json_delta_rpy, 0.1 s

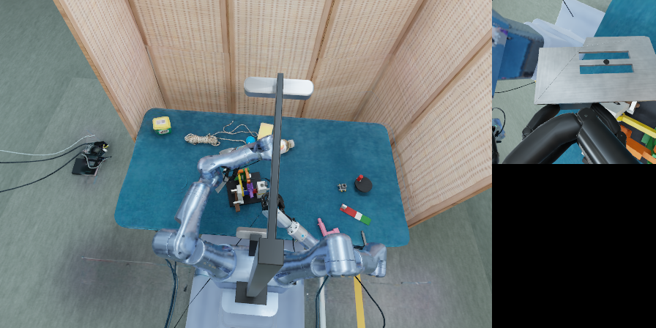R 273 -55 278, 92 23 -31, -9 91 41, 17, tips -29 100 107, -50 113 131, -53 87 95, -55 85 65, -70 83 53. L 337 127 240, -63 -12 -76, 66 43 -62, 33, tips 22 99 117, 45 122 139, 38 76 82, 48 74 63, 62 70 51. Camera -155 32 1297, 47 2 -88, 8 -100 2

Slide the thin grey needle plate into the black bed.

{"right": {"position": {"x": -2.4, "y": 9.5, "z": 3.5}, "rotation": {"roll": -3.1, "pitch": -4.0, "yaw": 0.8}, "grip": 0.19}, "left": {"position": {"x": 5.0, "y": -21.6, "z": 7.5}, "rotation": {"roll": -5.6, "pitch": -1.3, "yaw": 3.5}, "grip": 0.00}}
